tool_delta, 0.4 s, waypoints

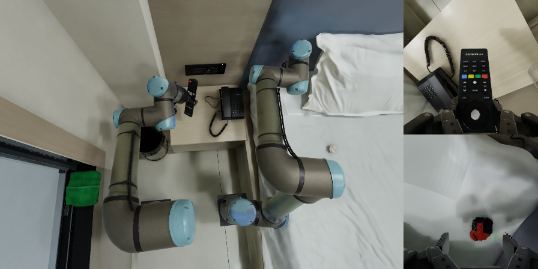R 490 931 580, 30 94 15, -45 0 89, 75. L -22 943 472, 37 88 28, -82 17 55, 48. Camera 1568, 3 96 29, 100 -3 0

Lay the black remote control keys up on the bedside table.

R500500500500500500499 L561522623490579509460
